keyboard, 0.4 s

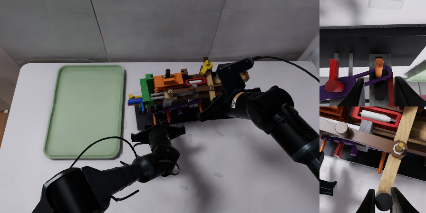R 150 607 285, -21 87 45, 91 0 42, 13. L -12 789 291, -11 71 70, -99 0 -15, 27. Camera 864, 0 91 41, 100 0 0

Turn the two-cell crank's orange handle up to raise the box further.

R> a34 w6 x13
